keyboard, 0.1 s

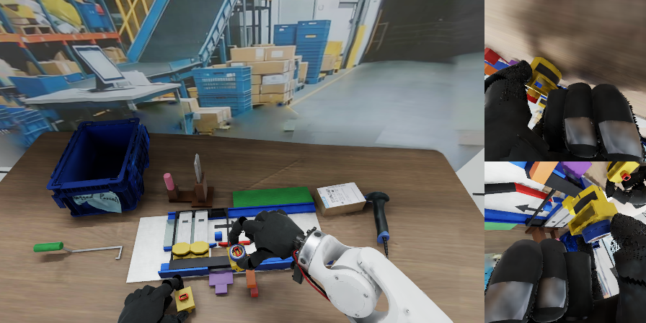R -11 535 257, -79 56 -24, 29 1 -96, 31, tips -16 -120 191, -13 -168 192, -19 -128 102, 4 -122 105, 16 -120 95. L -147 664 196, 77 59 25, -35 6 94, 42, tips -25 107 196, -26 166 200, -21 118 118, -1 113 120, 10 115 110. Camera 684, 0 71 70, 100 1 0

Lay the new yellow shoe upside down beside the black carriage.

R> x13 L> d1 s1 x13
